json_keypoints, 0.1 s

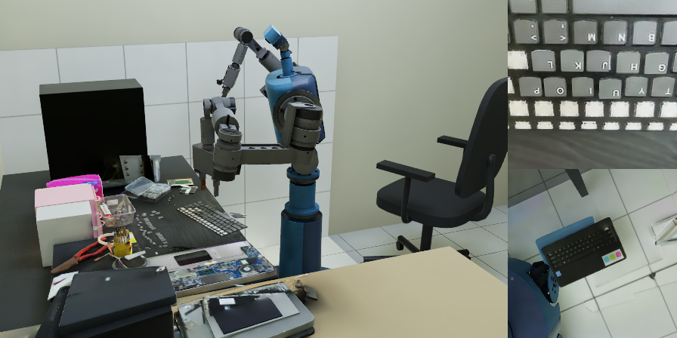R 324 -487 259, 36 7 -93, -6 -99 -9, 68. L 344 205 96, 0 0 -100, -64 77 0, 68. Base. Camera 206 1979 819, -1 -94 -34, -100 1 0
{"right": {"points": [280.4, -494.6, 370.2, 326.7, -443.0, 262.8, 321.5, -530.5, 254.6]}, "left": {"points": [344.0, 204.7, 216.3, 315.6, 238.4, 96.3, 371.4, 170.6, 96.2]}, "base": [0.0, 0.0, 0.000]}

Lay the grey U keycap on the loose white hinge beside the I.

{"right": {"points": [280.3, -494.6, 370.3, 326.7, -442.9, 263.0, 321.5, -530.4, 254.8]}, "left": {"points": [340.5, 197.6, 233.2, 312.6, 231.5, 113.2, 368.3, 163.4, 113.3]}}
